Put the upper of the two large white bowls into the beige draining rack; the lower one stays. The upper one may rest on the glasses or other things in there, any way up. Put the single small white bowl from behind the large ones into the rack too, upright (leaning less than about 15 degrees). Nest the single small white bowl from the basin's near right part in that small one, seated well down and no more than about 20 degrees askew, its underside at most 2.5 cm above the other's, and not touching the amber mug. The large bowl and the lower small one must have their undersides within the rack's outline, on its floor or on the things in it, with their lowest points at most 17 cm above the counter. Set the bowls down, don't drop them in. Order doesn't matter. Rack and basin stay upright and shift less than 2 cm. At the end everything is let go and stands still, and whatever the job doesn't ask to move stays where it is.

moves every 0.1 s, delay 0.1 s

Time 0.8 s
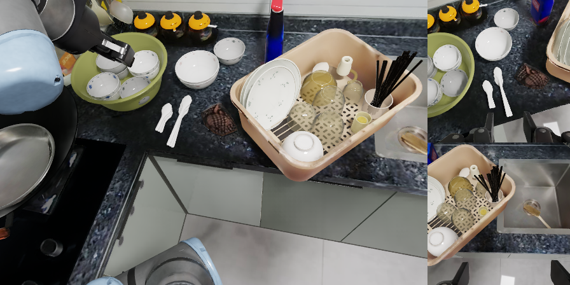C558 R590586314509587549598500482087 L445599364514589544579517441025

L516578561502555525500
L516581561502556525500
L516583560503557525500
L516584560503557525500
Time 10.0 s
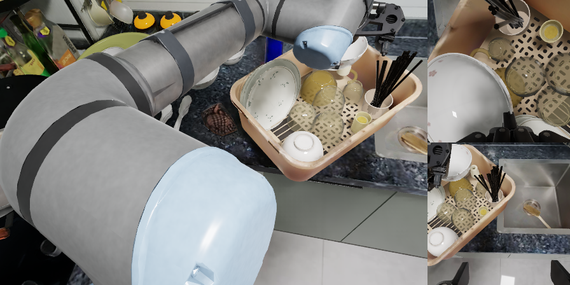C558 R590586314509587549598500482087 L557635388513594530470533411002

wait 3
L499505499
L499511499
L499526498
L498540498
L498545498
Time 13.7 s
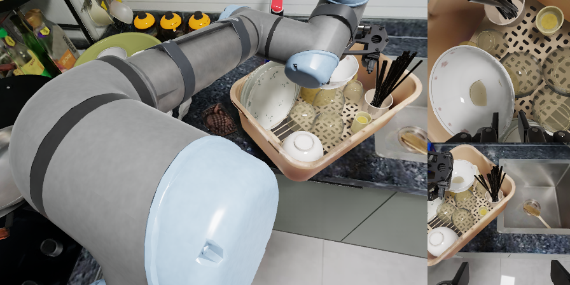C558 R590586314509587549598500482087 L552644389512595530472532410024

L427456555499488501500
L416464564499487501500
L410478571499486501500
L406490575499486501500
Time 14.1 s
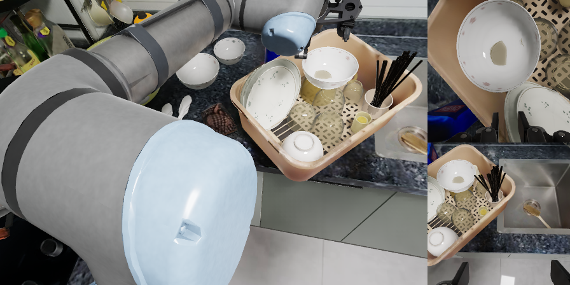C558 R590586314509587549598500482087 L534634402508595530481531407024

L406509576499486501500
L407524576498486501500
L413543571498487501500
L418558567499488501500
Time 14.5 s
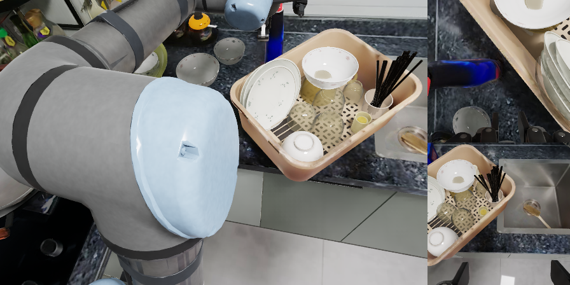C558 R590586314509587549598500482087 L511637421503596529492529405024

L431565556499490501500
L443569546500493501500
L458558533500496501500
L470548523
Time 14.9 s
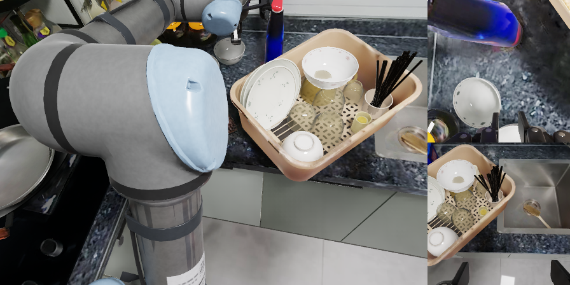C558 R590586314509587549598500482087 L495654434500596529499529404024

L481532514
L489519508
L495510504
L498505502
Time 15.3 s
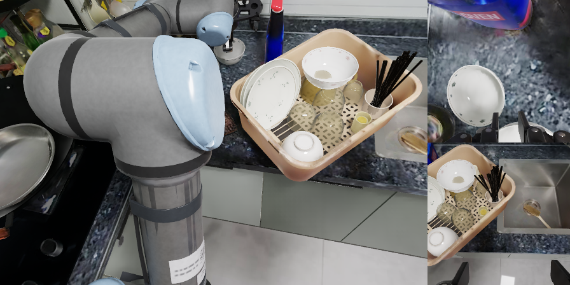C558 R590586314509587549598500482087 L491660437500596529500529404024

L499502501
hold
hold
L501498500
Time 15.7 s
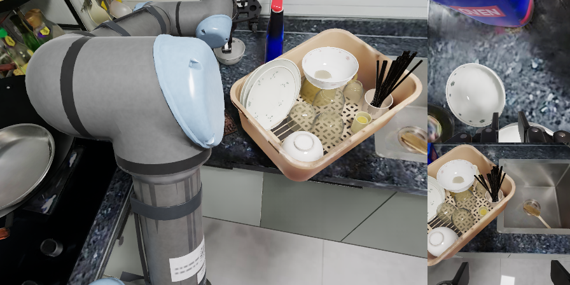C558 R590586314509587549598500482087 L491661437500596529500529404024

L501498500
L501498500
L501498500
L501498500
L501498500
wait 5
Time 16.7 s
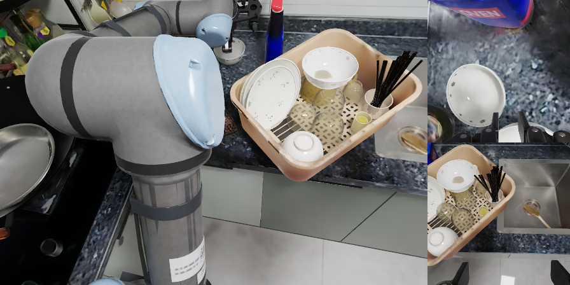C558 R590586314509587549598500482087 L491660437500596529500529404024

hold
L500506502
L500512504
L501527509
L501543513501500501500
L501550516
L501553516
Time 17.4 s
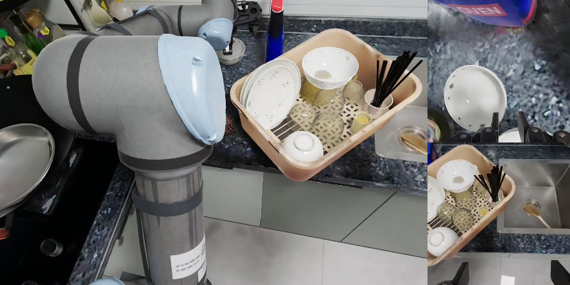C558 R590586314509587549598500482087 L491668440499596530500530404024

L500546514
L500539511
L500528508
L500519505
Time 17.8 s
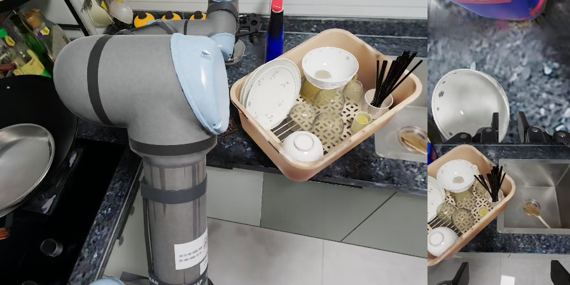C558 R590586314509587549598500482087 L491677443499595530500530405024

L499513503
L499509502
L499507502500500500476
L499506501500500500476
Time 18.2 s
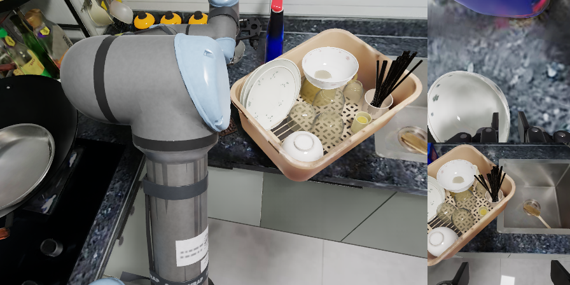C558 R590586314509587549598500482087 L491679443499595530500530405024

L499504501500500500476
L499504501
L499503500499500500490
L499504500
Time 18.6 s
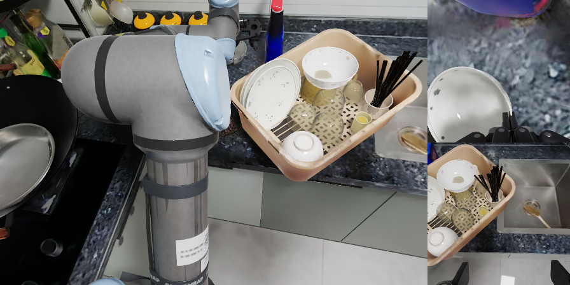C558 R590586314509587549598500482087 L491680444499595530500530405004

L499504500
L499504499
L499503499
L499503498
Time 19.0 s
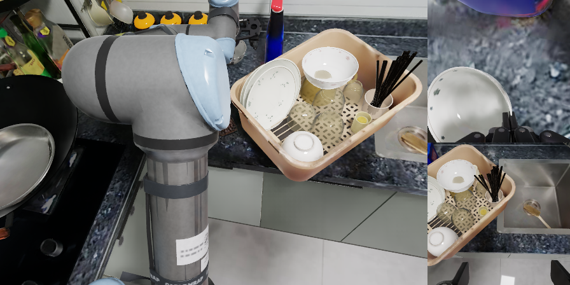C558 R590586314509587549598500482087 L491680444499596530500530404004

L500503498
L500503498
L500503498
L500503498
L500503498
L500499498
L500494499
L499481499500500501497
L499469499
L500456500502500500497
L500448501
L501453500
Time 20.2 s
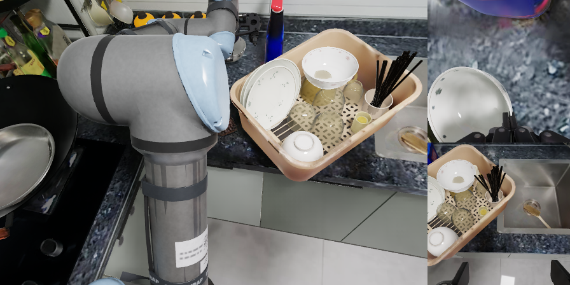C558 R590586314509587549598500482087 L491671444499595530500530405003

L501460500502500500497
L501472500
L501482500
L501489500
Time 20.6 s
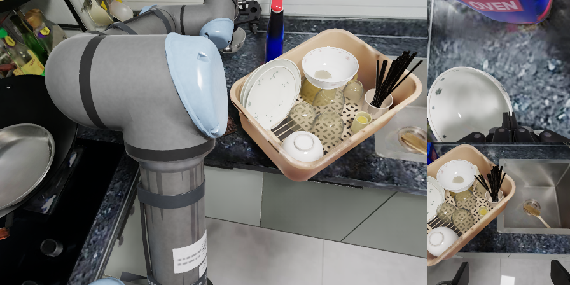C558 R590586314509587549598500482087 L491665444499595531500531405003

L501493500
L500496500
L500498500
hold
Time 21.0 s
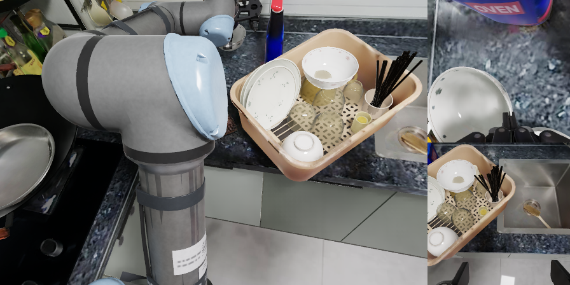C558 R590586314509587549598500482087 L491663444499595532500532405003

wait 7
L499496497
L498490494
L496475483500502500497
L494460473500503500497
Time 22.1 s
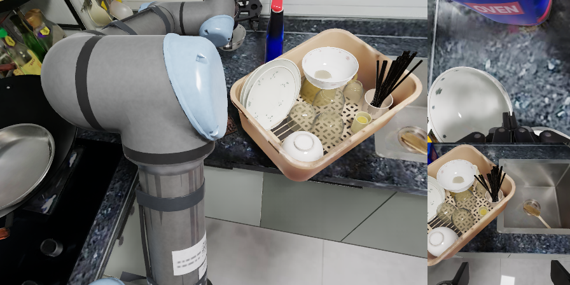C558 R590586314509587549598500482087 L491662443499595531499531405003

L495444455500505499497
L497432441500506499497
L505428427500507499497
L512426418500508499497
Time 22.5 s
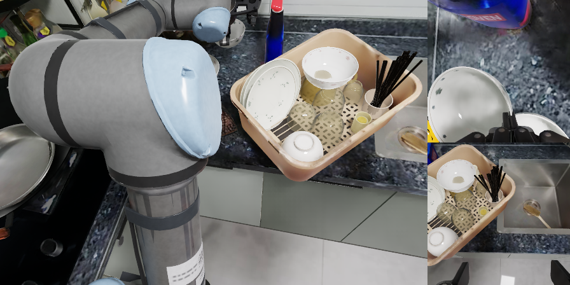C558 R590586314509587549598500482087 L490648432501595531496531405003

L522431410500508499497
L529435406500509499497
L538443403500509499497
L544449402500509499497
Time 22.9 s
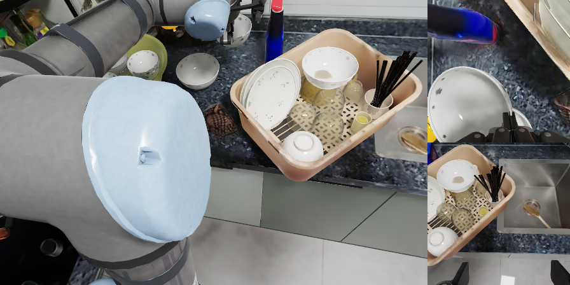C558 R590586314509587549598500482087 L496632411504595531489531406003

L552459402500509499497
L558466402500508499497
L565478405500508499497
L571487407500508499497
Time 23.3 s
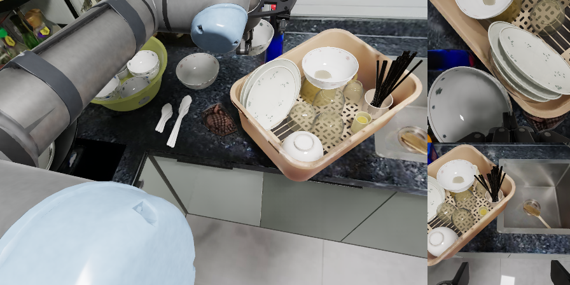C558 R590586314509587549598500482087 L511622385507595531482532407003

L578501414500509499497
L583512420500509499497
L587527432500507499497
L589539442500506499497
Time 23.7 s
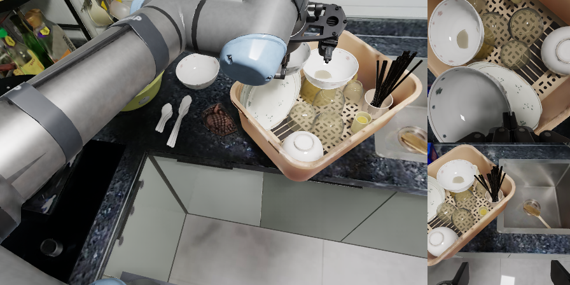C558 R590586314509587549598500482087 L531624366510595530476532408003

L582547457500504499497
L575551468
L558544479
L544536487
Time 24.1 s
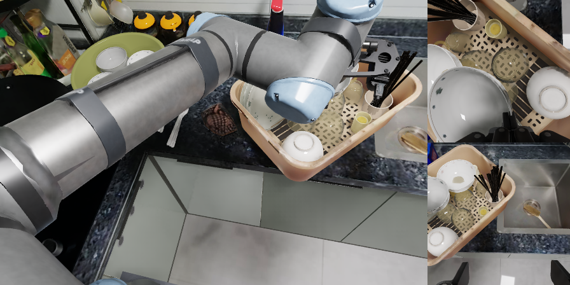C558 R590586314509587549598500482087 L547635357511595530474532409003

L528523493
L517513497
L510506499
L505502499
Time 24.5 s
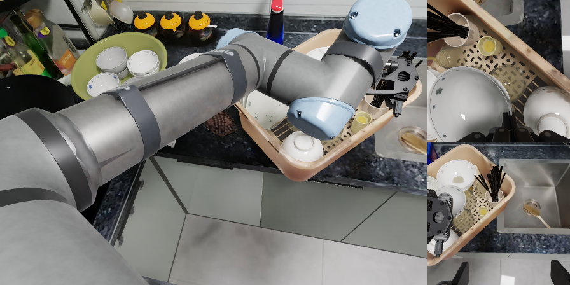C558 R590586314509587549598500482087 L554641356511595529473532409003

L503500500
hold
hold
hold
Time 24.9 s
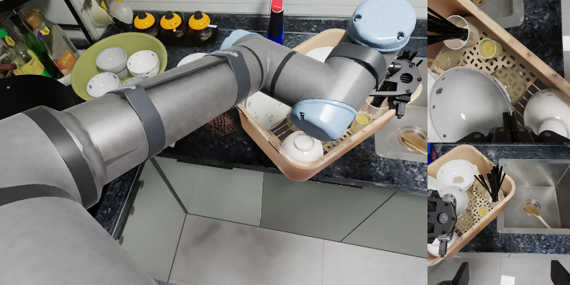C558 R590586314509587549598500482087 L554641356512595530474532409003

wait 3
L499505499
L498511499
L498525498
L498538498
L498544498
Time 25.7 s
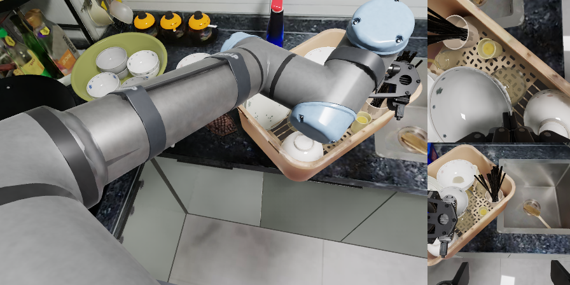C558 R590586314509587549598500482087 L554644355512595530474532409003

L498545498
L498539499
L499532499
L499524499
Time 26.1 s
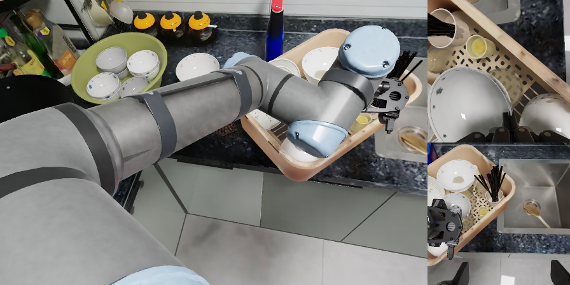C558 R590586314509587549598500482087 L554654355512595530474532409003

L499517500
L499512500
L499508500
L499506500500500500521
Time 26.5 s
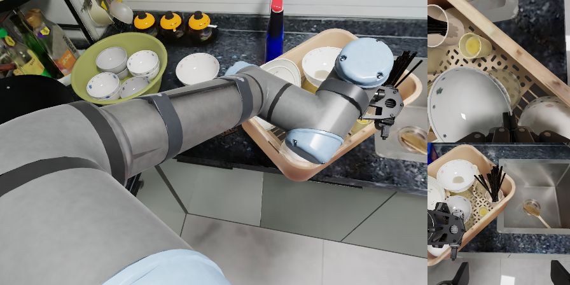C558 R590586314509587549598500482087 L554657355512595530474532409003

L500505499500500500521
L500504499500500500521
L500503499500500500521
L500502499499500500509
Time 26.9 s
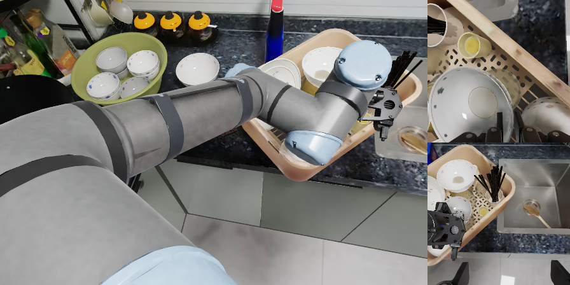C558 R590586314509587549598500482087 L554658355512595530474532409024

hold
hold
hold
hold
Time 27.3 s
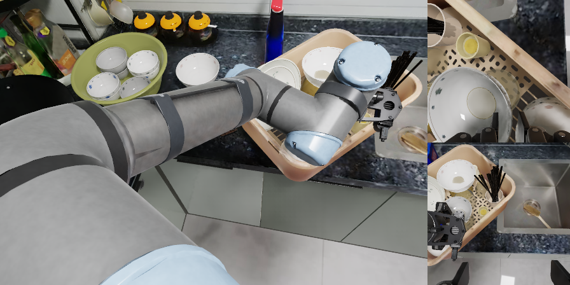C558 R590586314509587549598500482087 L554658355512595529474532409025

hold
hold
L499493500
L499487499
L497477497
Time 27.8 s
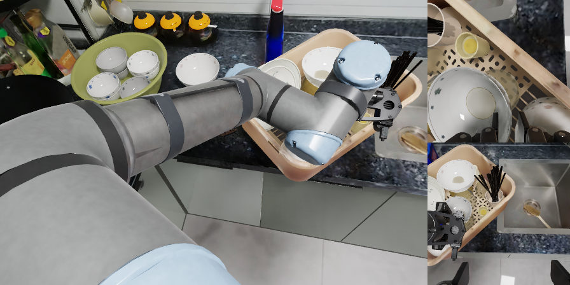C558 R590586314509587549598500482087 L554657355512595529474531409025

L495467497
L484465500500503500500
L473465504499505501500
L451466512498508502500
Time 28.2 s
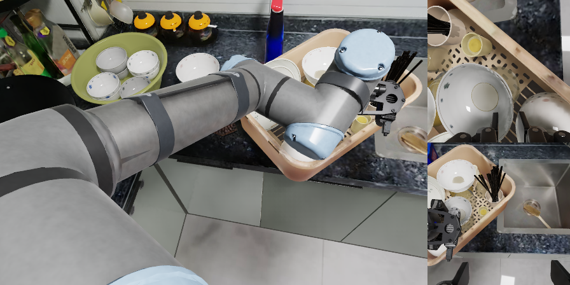C558 R590586314509587549598500482087 L551650355512595528472531409025

L433467519497511503500
L414472526497513503500
L401476531496515504500
L393482535496516504500
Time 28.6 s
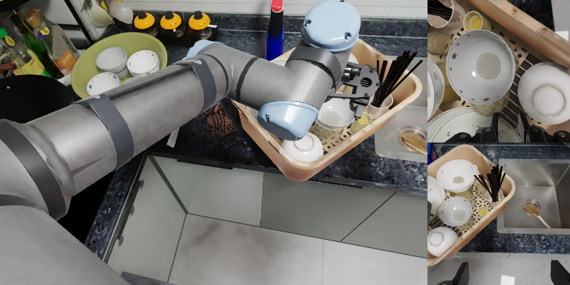C558 R590586314509587549598500482087 L535643360512596525464528411025

L388487537495517504500
L385492538495517504500
L384496539495517505500
L384499540495517505500
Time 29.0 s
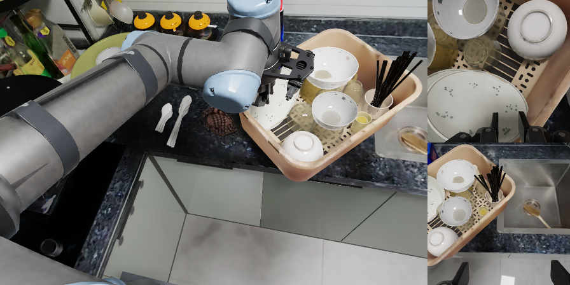C558 R590586314509587549598500482087 L505640371511598519449522417025

L384502540495517505500
L384504541495517504500
L384505542495517504500
L384509542495517504500
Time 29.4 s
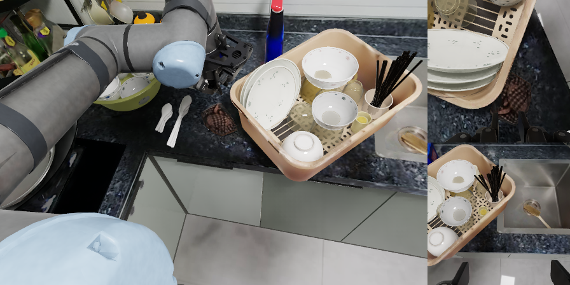C558 R590586314509587549598500482087 L477641381510599513437516424025

L384511542495517505500
L384514541495517505500
L384517541495517505500
L384520541495517505500
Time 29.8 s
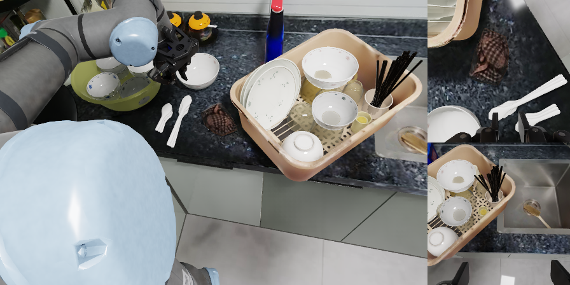C558 R590586314509587549598500482087 L449644391507599508426511433025

L385523541495517504500
L386527541496514503500
L388530540497511503500
L398531536498507502500
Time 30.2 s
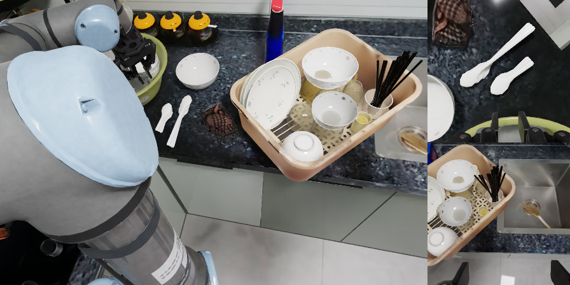C558 R590586314509587549598500482087 L425649400506600504419507441025

L409532533499504501500
L429527525
L446522519
L465515512
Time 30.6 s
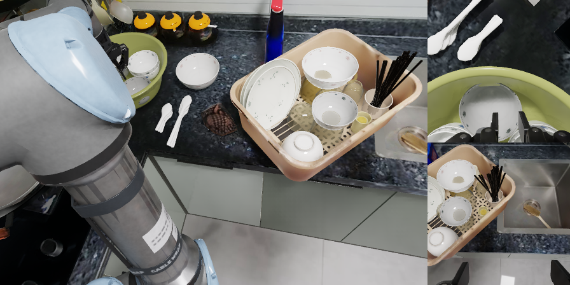C558 R590586314509587549598500482087 L405656407505600502417505444025

L480509507
L489505504
L495502502
L498501501
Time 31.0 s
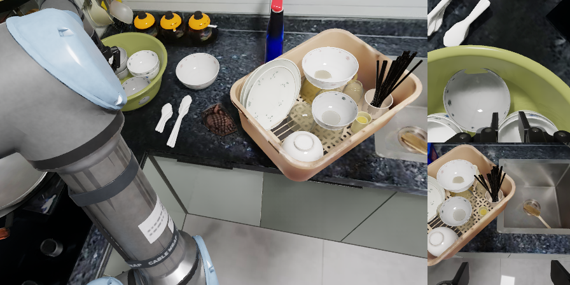C558 R590586314509587549598500482087 L399659409505600502417505444025

hold
hold
hold
L502499500
L502499500
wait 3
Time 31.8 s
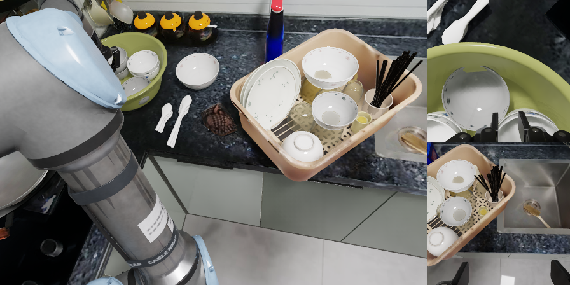C558 R590586314509587549598500482087 L400659409505600503417505444025

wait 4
L499506500
L498512500
L497528499499500499500
L496544499
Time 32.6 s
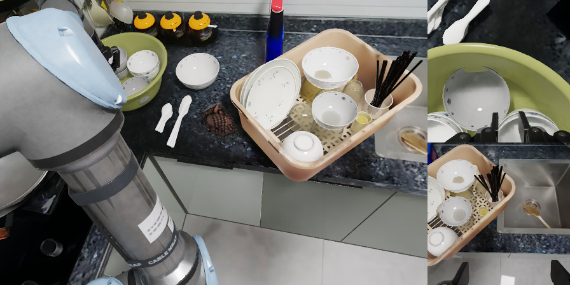C558 R590586314509587549598500482087 L400660409505600503417505444025

L497552499
L499556499
L500549500
L501541500
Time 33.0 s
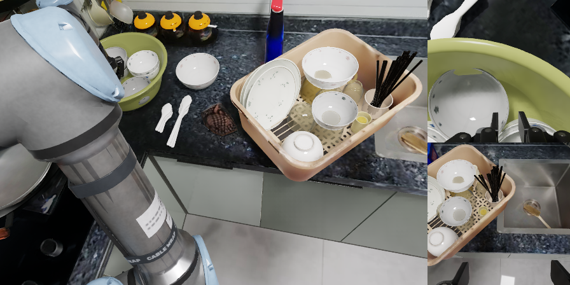C558 R590586314509587549598500482087 L399673409505600502417506444025

L501530500
L501521499
L501514499
L501510499
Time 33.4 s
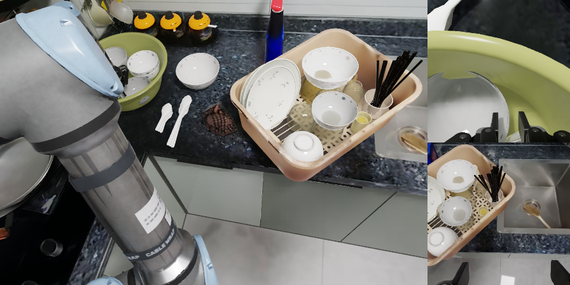C558 R590586314509587549598500482087 L399678409505600502417506444025

L501507500499500500476
L501506500499500500476
L501504500499500500476
L500503500
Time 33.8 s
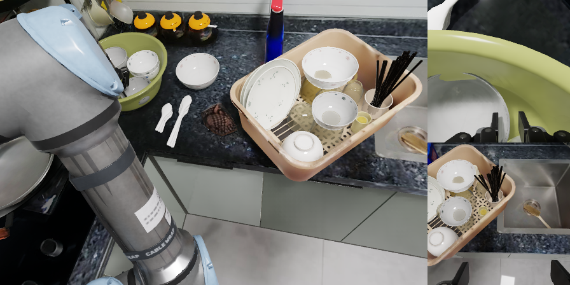C558 R590586314509587549598500482087 L399679409505600501417505444010

L500502500500500500490
L500503499500500500492
L500503499500500500492
L500502499500500500492
L500502499
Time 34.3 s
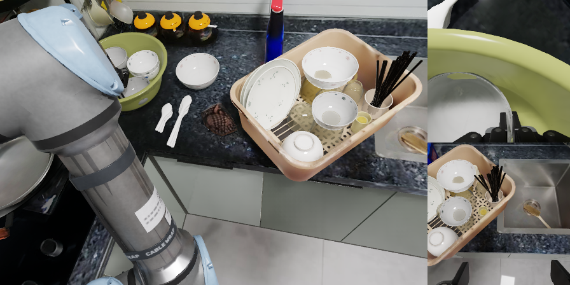C558 R590586314509587549598500482087 L399679409505600502417505444009

L500502499
L500502499
L501502499
L501502499
L501502499
L501502499
L501497499500500499492
L501491499500500498492
L501475499503500494492
L501460500505500491492
L500446501508500488492
L500439501510499486494
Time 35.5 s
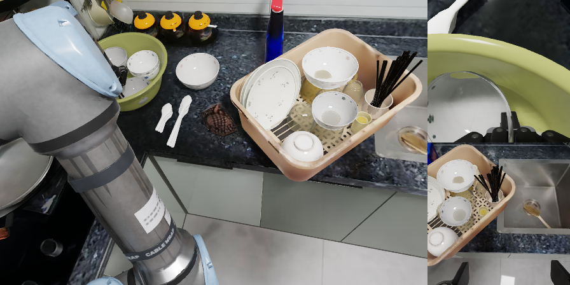C558 R590586314509587549598500482087 L400672409512599504418512444006

L500445501510499487495
L500454501508499489495
L500468501506500492495
L500480501504500495495
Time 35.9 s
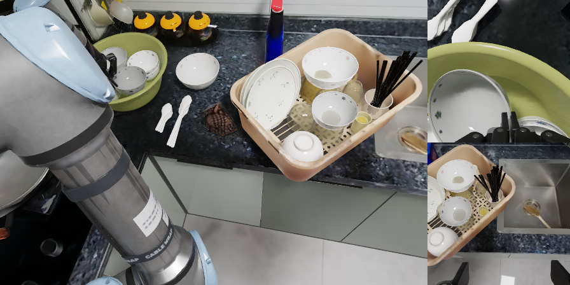C558 R590586314509587549598500482087 L400661409521597511420523445005

L500488501502500497495
L500493501
L500496500
L500497500
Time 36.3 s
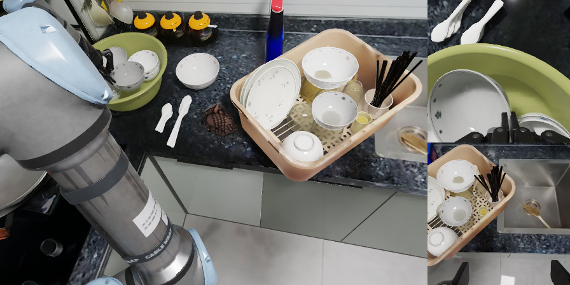C558 R590586314509587549598500482087 L400659409523597512420526445005

L499498500
hold
hold
hold
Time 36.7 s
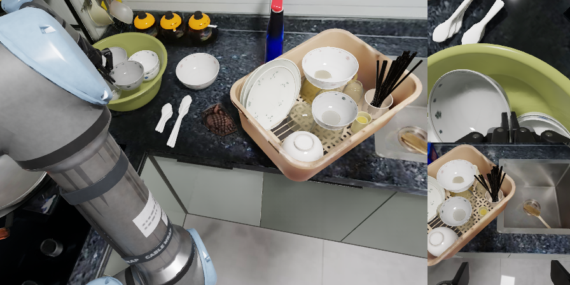C558 R590586314509587549598500482087 L400658409523596513421526445005

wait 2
L503495500
L505489499
L514474495500498500495
L523461492501496500495
L540448486501494500495
L555439481501492499495
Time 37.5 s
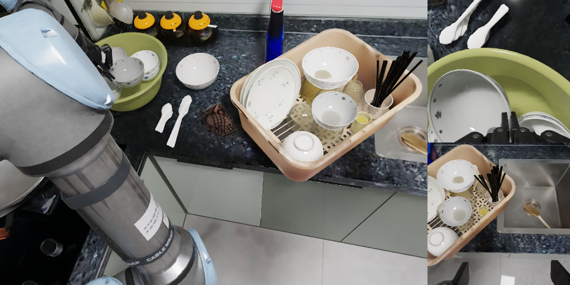C558 R590586314509587549598500482087 L403651408523596514422526444005

L572439475501491499495
L583440470501490499495
L592447467501490499495
L598452464501490499495
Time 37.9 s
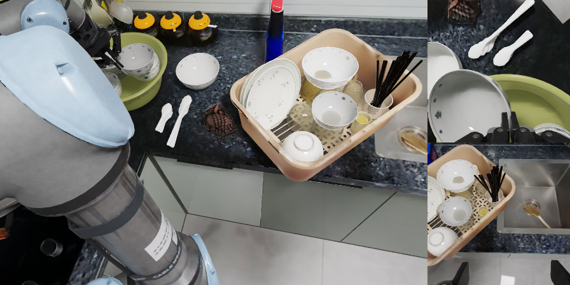C558 R590586314509587549598500482087 L423635402522596517427528438005

L602460463501490498495
L604466461501489498495
L605472461501489498495
L606476460501489499495
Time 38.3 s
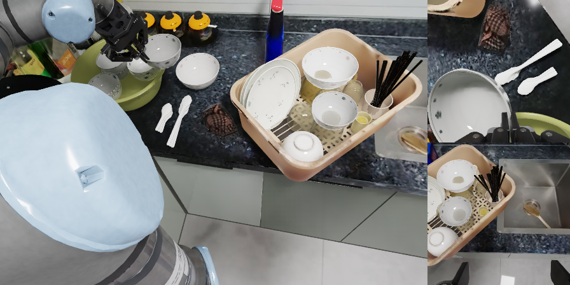C558 R590586314509587549598500482087 L445626394522596519432529432005

L607481460501489499495
L608485460501490499495
L609490460501490499495
L609493460501490499495
